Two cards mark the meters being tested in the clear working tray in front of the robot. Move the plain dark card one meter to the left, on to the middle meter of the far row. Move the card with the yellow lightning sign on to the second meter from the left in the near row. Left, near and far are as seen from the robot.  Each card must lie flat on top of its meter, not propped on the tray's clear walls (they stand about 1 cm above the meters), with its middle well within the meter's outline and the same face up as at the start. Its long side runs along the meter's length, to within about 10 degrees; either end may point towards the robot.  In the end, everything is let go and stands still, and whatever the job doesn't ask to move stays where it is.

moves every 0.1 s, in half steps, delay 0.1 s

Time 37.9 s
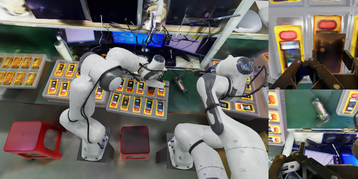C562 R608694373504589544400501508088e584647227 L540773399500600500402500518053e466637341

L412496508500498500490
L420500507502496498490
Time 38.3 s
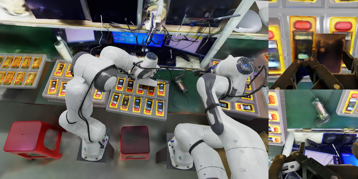C562 R608694373504589544400501508088e584647227 L527773401499600499401499516053e461634339

L461516507
L469522508
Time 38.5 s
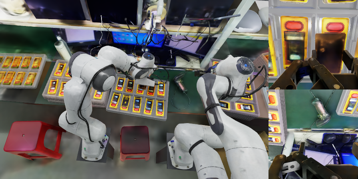C562 R608694373504589544400501508088e584647227 L524773401499600499401500515053e459634339

L479518507
L487520508
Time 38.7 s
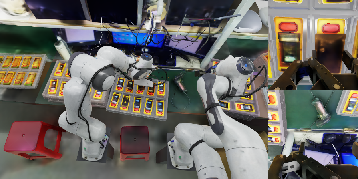C562 R608694373504589544400501508088e584647227 L521775401499600499401500515053e459633339

L495520509
L501522510
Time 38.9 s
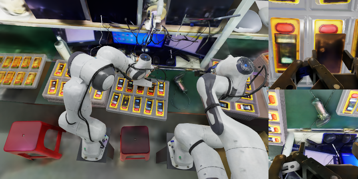C562 R608694373504589544400501508088e584647227 L520776401500600499401500515053e459633339

L503526510
L503528512
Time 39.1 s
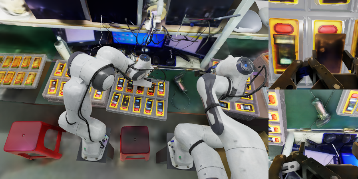C562 R608694373504589544400501508088e584647227 L520776400500600499401500515053e459633339

L505530511
L508534513
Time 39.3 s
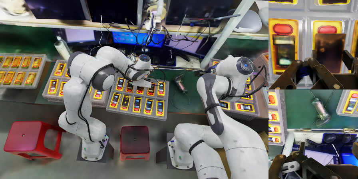C562 R608694373504589544400501508088e584647227 L520777400500600499401500515053e459634339

L508530513
L510528513
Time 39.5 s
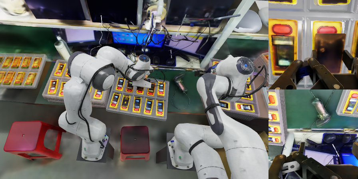C562 R608694373504589544400501508088e584647227 L520778400500600499401500514053e459634339

L510524513
L510520515504504500490
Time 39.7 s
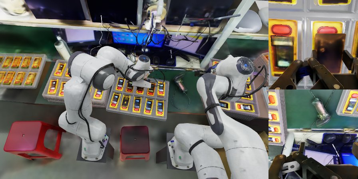C562 R608694373504589544400501508088e584647227 L520778400500600499401501514053e459634340

L510520515504504500490
L510518515504504500490
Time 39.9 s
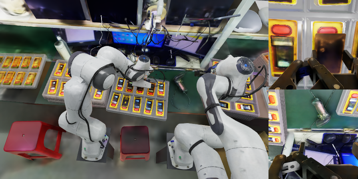C562 R608694373504589544400501508088e584647227 L520778400500600499401501514053e459634340

L510518513
L509514511
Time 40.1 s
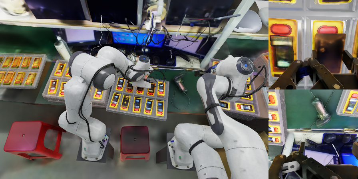C562 R608694373504589544400501508088e584647227 L520780401501600500401501516053e460635341

L507508509
L505502507
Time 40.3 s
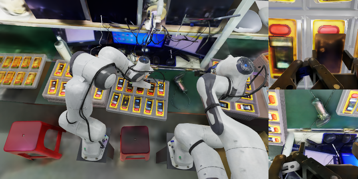C562 R608694373504589544400501508088e584647227 L520781401501600500401501517053e460636341

L503498506
L500496502
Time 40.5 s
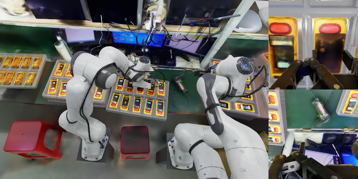C562 R608694373504589544400501508088e584647227 L521781402501600500401501517053e461636342

L498496500
L498496498
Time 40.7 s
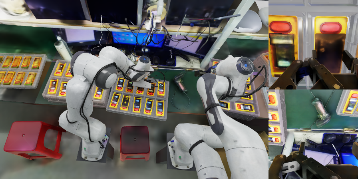C562 R608694373504589544400501508088e584647227 L521781402501600500401501517053e461636342

L498498496
L498498496
L498498496
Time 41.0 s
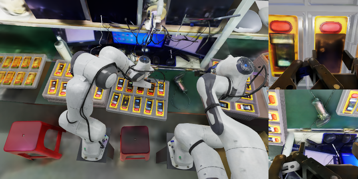C562 R608694373504589544400501508088e584647227 L521781402501600500401501516053e461636342

L498498496
L498498496
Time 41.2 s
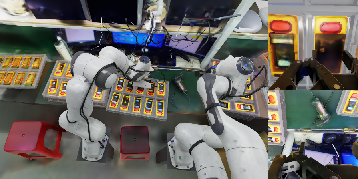C562 R608694373504589544400501508088e584647227 L521781402501600500401501516053e461636342

L498498496
L498498496
L498498496
L498496496
L498496498
L500496498
L500498498
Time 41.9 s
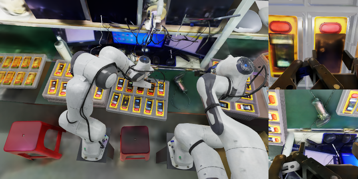C562 R608694373504589544400501508088e584647227 L521781402500600500401500516054e461636342

L500500498
L500500498500500500514
L500500498500500500508
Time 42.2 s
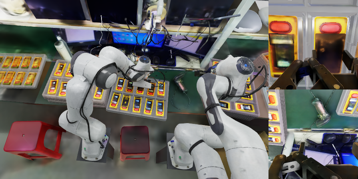C562 R608694373504589544400501508088e584647227 L521781402500600500401500516058e461636342

L498500498500500500508
hold
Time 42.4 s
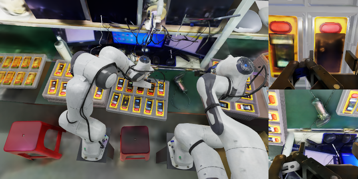C562 R608694373504589544400501508088e584647227 L521781402500600500401500516061e461636342

hold
hold
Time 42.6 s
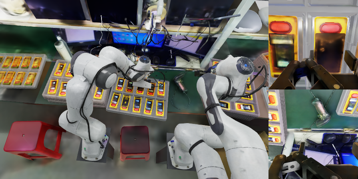C562 R608694373504589544400501508088e584647227 L521781402500600500401500516061e461636342

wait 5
L500490500
L500480500
L500452500
L500426500
L500400500
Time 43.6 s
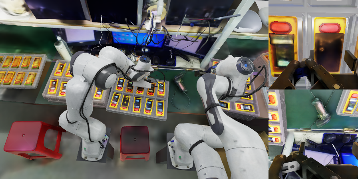C562 R608694373504589544400501508088e584647227 L521777402499600501401499516061e460634339

L500382498
L500390498500500496526
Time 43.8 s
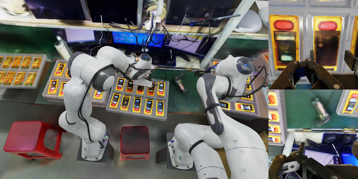C562 R608694373504589544400501508088e584647227 L521769402499600501401498515062e458631334

L500402498498502496526
L500432496498502496525
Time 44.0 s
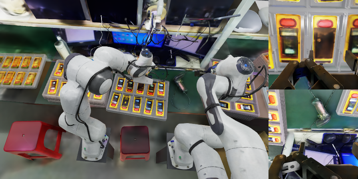C562 R608694373504589544400501508088e584647227 L520761402498600502401498515082e456628330

L502456496495502495511
L503478496495502495500
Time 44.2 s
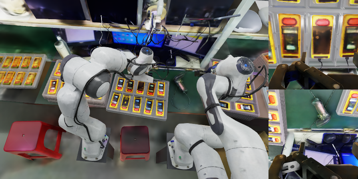C562 R608694373504589544400501508088e584647227 L520758402498600503401498515087e455627328

L506492497495502495500
L506496497495502495500
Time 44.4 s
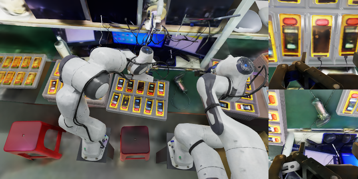C562 R608694373504589544400501508088e584647227 L520757402498600503401498515087e455627327

L506498497495502495500
L506498497495502495500
L506498497495502495500
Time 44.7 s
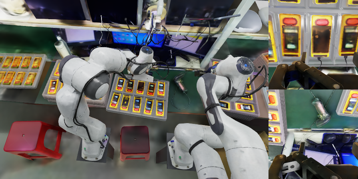C562 R608694373504589544400501508088e584647227 L520757402499600502401498515087e455627327

L504498498495502495500
hold
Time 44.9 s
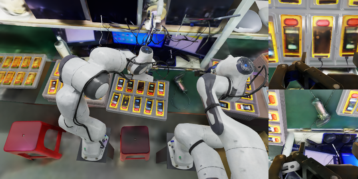C562 R608694373504589544400501508088e584647227 L521757402500600501401500516087e455627328

hold
hold
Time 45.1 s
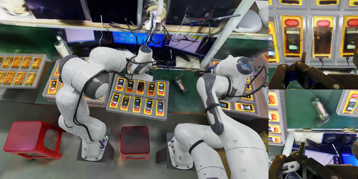C562 R608694373504589544400501508088e584647227 L520757402501600500401501516087e455627328

hold
hold
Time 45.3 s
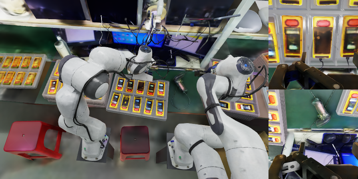C562 R608694373504589544400501508088e584647227 L521757402501600500401501516087e455627328

hold
hold
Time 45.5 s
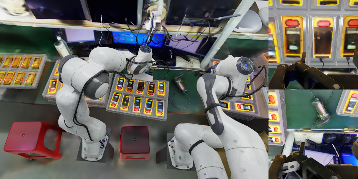C562 R608694373504589544400501508088e584647227 L521757402501600500401501516087e455627328

hold
hold
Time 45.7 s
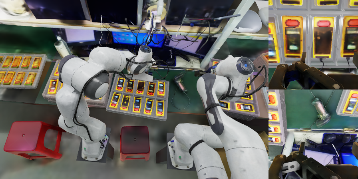C562 R608694373504589544400501508088e584647227 L521757402501600500401501516087e455627328

hold
hold
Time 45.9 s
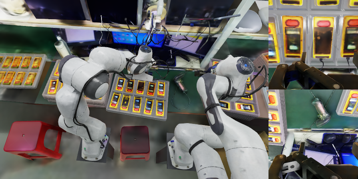C562 R608694373504589544400501508088e584647227 L521757402501600500401501516087e455627328

hold
hold
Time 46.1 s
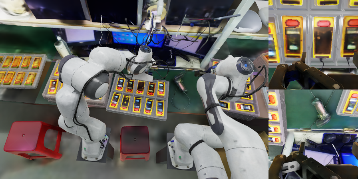C562 R608694373504589544400501508088e584647227 L521757402501600500401501516087e455627328

hold
hold
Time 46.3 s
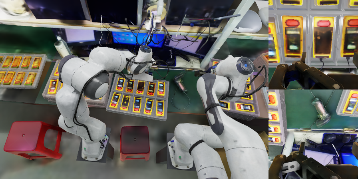C562 R608694373504589544400501508088e584647227 L521757402501600500401501516087e455627328

done
